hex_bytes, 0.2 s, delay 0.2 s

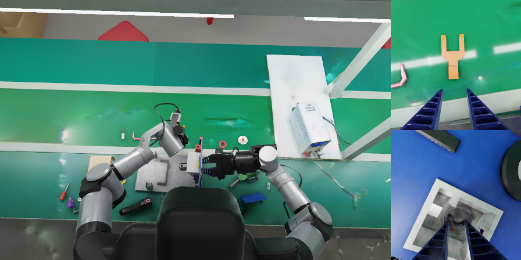R 22 1075 325, -93 36 7, 12 47 -87, 24. L -71 1172 483, 8 90 42, 99 0 -17, 36. Camera 1227, 1 91 41, 100 -1 0

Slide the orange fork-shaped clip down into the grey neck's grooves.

800800800800800800C5C7F88078A9800800800AB3
